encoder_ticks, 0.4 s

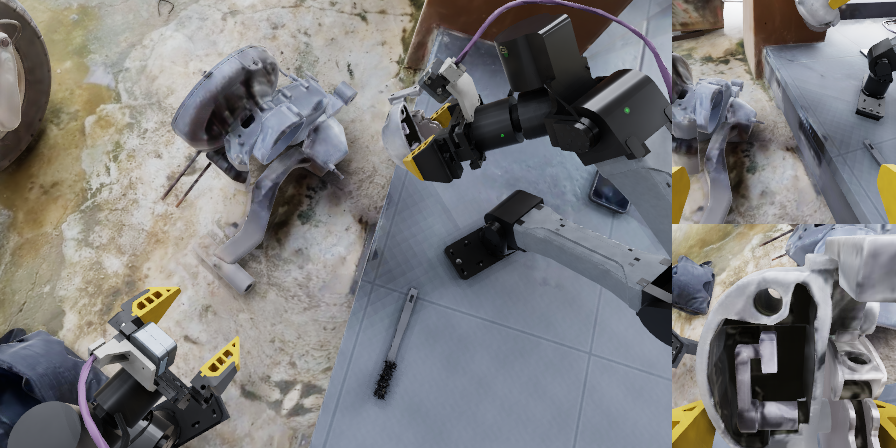R joints 9 44 56 -66 -36 -2, 162 -216 424, 39 66 -64, 50 -74 -45, 65. L joints -60 18 34 -32 7 -2, 92 142 432, 37 -89 -28, -91 -41 7, 93. Camera 1 2 976, 21 -11 -97, -48 -88 0
2147,2546,2686,1300,1637,2024,65,1365,2254,2435,1686,2127,2024,93

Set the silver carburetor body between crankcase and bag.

2286,2514,2583,1633,1501,2041,25,1218,2232,2334,1931,2062,2043,93
